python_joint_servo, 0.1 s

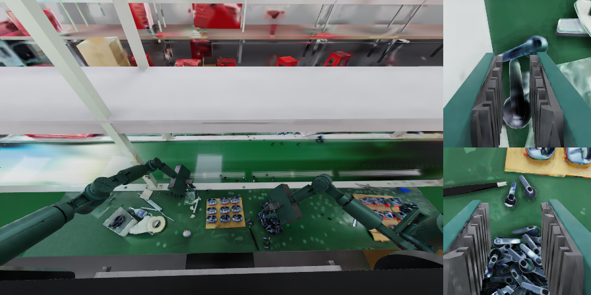R joints -96 59 75 -104 56 75 -67, 289 -233 147, -7 50 -86, 99 14 0, 25. L joints 39 83 37 -5 11 -53 -66, 473 165 44, -8 -50 -87, -99 17 0, 13. Torso joints 94. Base. Camera 60 0 931, 64 -2 -76, -2 -100 1
right.servo_j([-1.672, 1.028, 1.302, -1.815, 0.982, 1.310, -1.166])
right.gripper.move(0.025)
left.servo_j([0.689, 1.457, 0.644, -0.085, 0.193, -0.933, -1.152])
left.gripper.move(0.013)
torso.move(0.094)
base.move(0.000, 0.000, 0.000)

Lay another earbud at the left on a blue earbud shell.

right.servo_j([-1.676, 1.038, 1.297, -1.778, 0.979, 1.286, -1.196])
left.servo_j([0.689, 1.457, 0.641, -0.087, 0.195, -0.931, -1.152])
left.gripper.move(0.009)
torso.move(0.106)
